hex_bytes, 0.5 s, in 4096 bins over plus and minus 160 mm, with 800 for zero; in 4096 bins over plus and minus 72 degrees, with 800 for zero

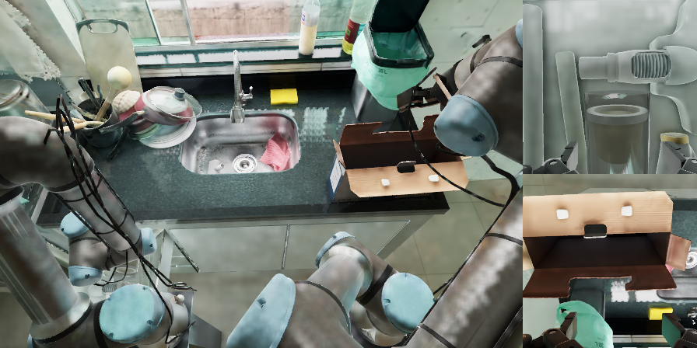R 342 498 480, -2 88 48, -100 -1 -3, 88. L -519 1062 317, 0 100 0, -100 0 -2, 87. Camera 917, -2 85 53, 100 2 0

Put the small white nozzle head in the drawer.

8008008008008008000007FC8017FF800800800000
